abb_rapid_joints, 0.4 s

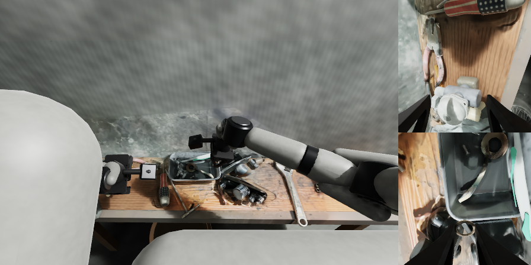R joints -28 20 -56 -101 -39 58 -76, 472 5 105, -3 16 -99, 100 -3 -3, 21. L joints -35 86 -71 -129 -10 36 -18, 390 290 141, 42 1 -91, -91 -3 -42, 59. Torso joints 563. Base. Camera 64 60 671, 70 1 -71, 0 -100 -1
T_ROB_R: MoveAbsJ [-28.1,20.0,-55.5,-100.8,-38.8,58.4,-75.8], vmax, fine, tool0;
T_ROB_R: g_MoveTo 21.2;
T_ROB_L: MoveAbsJ [-34.6,85.5,-70.8,-129.3,-9.6,35.8,-17.6], vmax, fine, tool0;
T_ROB_L: g_MoveTo 59.1;
Set_torso [562.5];
Set_base [0.0,0.0,0.0];

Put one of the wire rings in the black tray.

T_ROB_R: MoveAbsJ [-27.4,11.2,-56.2,-93.6,-39.8,59.3,-73.6], vmax, fine, tool0;
T_ROB_R: g_MoveTo 0.0;
T_ROB_L: g_MoveTo 60.4;
Set_base [0.0,0.0,0.1];
